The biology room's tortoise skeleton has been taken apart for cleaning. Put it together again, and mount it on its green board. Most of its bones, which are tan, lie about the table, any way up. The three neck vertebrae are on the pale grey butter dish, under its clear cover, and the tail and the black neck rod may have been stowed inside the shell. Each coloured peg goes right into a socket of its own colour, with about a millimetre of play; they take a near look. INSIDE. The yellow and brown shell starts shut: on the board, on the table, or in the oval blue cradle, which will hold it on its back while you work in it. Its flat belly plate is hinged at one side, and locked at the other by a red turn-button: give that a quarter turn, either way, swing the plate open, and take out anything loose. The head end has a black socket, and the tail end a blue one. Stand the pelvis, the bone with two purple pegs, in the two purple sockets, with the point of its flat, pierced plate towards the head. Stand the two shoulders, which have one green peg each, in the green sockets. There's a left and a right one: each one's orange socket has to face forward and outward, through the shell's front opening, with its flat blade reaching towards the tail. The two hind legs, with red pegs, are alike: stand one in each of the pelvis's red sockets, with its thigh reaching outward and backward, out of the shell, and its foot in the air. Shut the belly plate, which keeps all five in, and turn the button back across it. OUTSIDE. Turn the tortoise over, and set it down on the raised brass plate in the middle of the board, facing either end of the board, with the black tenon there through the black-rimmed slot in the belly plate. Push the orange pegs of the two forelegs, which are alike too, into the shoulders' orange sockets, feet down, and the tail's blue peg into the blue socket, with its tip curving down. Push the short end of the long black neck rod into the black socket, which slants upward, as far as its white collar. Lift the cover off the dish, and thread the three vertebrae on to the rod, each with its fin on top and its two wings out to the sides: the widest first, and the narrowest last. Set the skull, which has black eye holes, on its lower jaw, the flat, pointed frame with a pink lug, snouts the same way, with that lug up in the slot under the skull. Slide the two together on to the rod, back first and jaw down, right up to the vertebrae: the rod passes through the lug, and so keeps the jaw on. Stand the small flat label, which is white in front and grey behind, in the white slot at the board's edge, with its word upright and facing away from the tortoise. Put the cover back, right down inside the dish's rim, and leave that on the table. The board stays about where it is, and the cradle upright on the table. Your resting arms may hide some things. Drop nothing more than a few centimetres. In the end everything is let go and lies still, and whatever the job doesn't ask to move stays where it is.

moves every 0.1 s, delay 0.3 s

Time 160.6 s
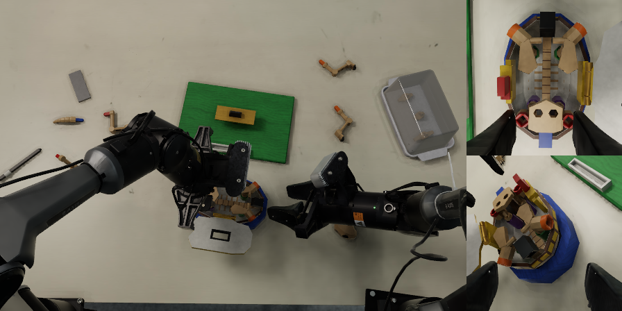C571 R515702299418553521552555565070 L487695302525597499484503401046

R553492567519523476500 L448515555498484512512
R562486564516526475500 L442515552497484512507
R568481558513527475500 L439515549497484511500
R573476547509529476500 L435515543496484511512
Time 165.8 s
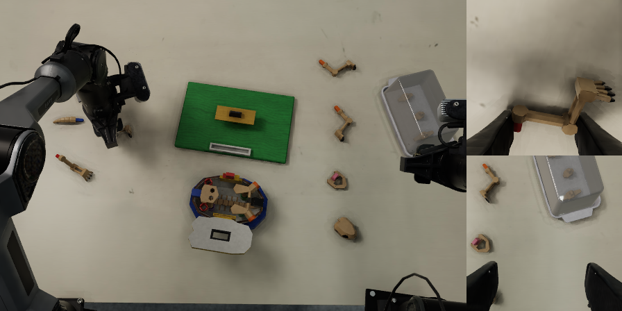C571 R575671307501592540600501494070 L435716342494600498532500405048

L500486498
L500491498
L500492498
L500494499
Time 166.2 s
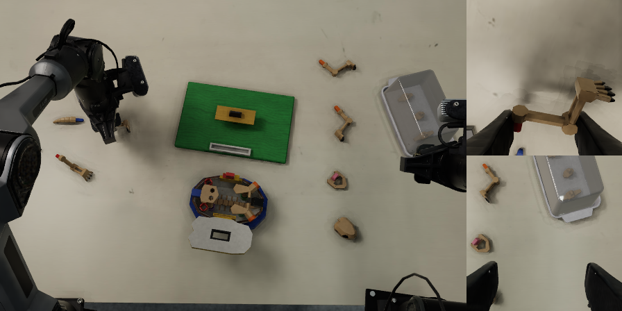C571 R575671307501592540600501494070 L435711343494600500532502405048

L500496499
hold
hold
hold
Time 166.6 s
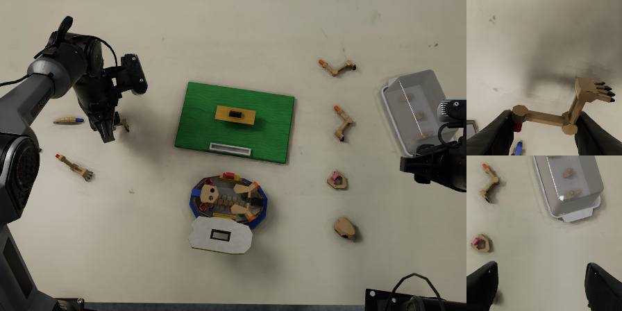C571 R575671307501592540600501494070 L435710342494600499532501405048

hold
R504499506502500497489 L507497500501501498490
R508497511505499494489 L513494501501503495490
R515491527512497487494 L530484500504507489504
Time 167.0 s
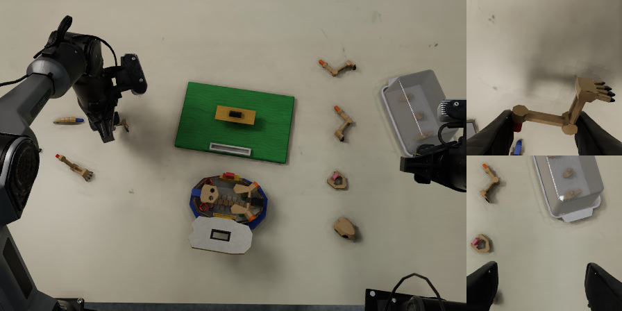C571 R575671307501592540600501494070 L435709342494600499532501405048

R522487541518494480500 L545476500506511484500
R518479555525488476500 L560467498509514479490
R510474563528483474500 L567463496510516477490
R490471563529477476500 L568459494512516476504
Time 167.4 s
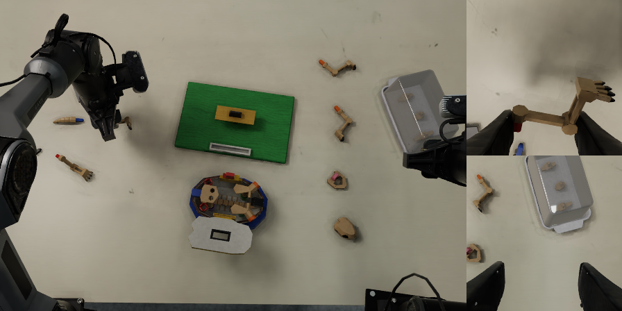C571 R578669311508588547600493496059 L439706343500600501528501404048

R474469560529472478500 L567456493513516476500
R453473549526469487500 L564452492514516476490
R438477540524468496500 L561450491515516476490
R427480528521468504488 L558447489516515477504
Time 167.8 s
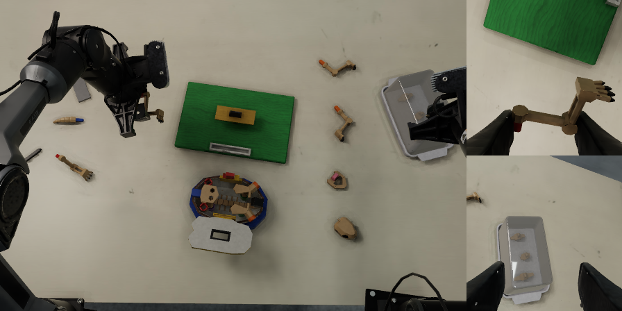C571 R581660330518565574594466508059 L458693341525596510513507401048

R422481521520468508488 L555446487516514477500
R419485507517465507494 L547450487515511480490
R417489497515461503500 L540455488513509482490
R417497482511459499500 L528468491510506487504
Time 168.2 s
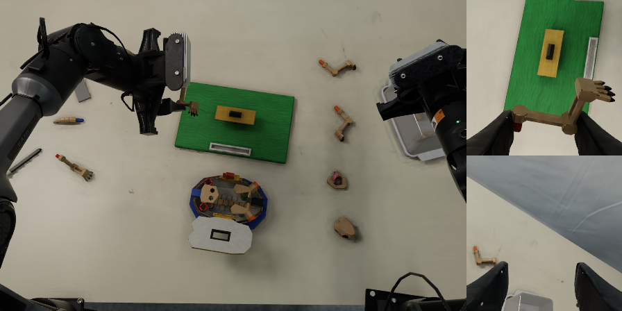C571 R563651343493541591585455527051 L477676338551584518498522402048

R419503472509459498500 L519479494507503491500
R423511461505458497500 L511491498503501495490
R428516453502458498500 L506497500501500497490
R437519447499460498500 L504500501500499498504
